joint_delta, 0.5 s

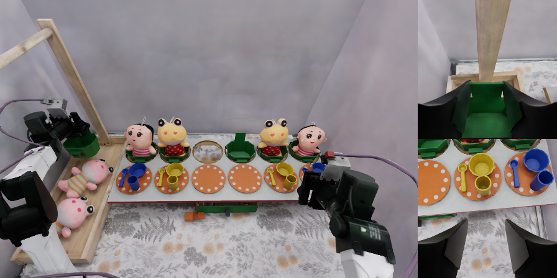R joints -16 48 57 -39 -10 -6, 264 -354 256, 86 -7 -51, -8 -100 0, 54. L joints 25 120 98 8 29 1, 590 488 223, 98 -8 -21, -6 -99 8, 46. Camera -68 -24 810, 70 -3 -71, -1 -100 3

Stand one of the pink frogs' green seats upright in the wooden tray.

R500500500500500500501 L492661595620523515454
